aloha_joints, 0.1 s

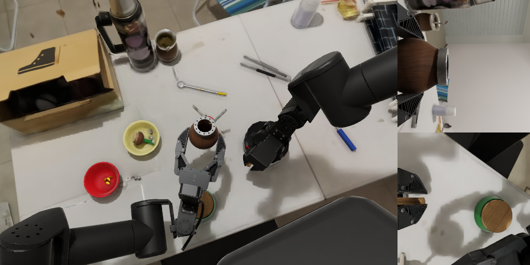R joints 63 -136 -28 -127 -37 14 26, 270 -126 105, -18 30 -94, 86 51 0, 16. L joints 125 145 56 -104 33 -35 69, 377 -24 181, 87 -50 1, -50 -87 0, 80. Camera 166 63 862, 30 -10 -95, -32 -95 0
[2.184, 2.528, 0.980, -1.818, 0.575, -0.614, 1.200, 0.74, 1.093, -2.380, -0.484, -2.224, -0.646, 0.245, 0.460, 0.15]

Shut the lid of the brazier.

[2.184, 2.528, 0.980, -1.818, 0.575, -0.614, 1.200, 0.36, 1.159, -2.412, -0.499, -2.194, -0.644, 0.249, 0.424, 0.12]
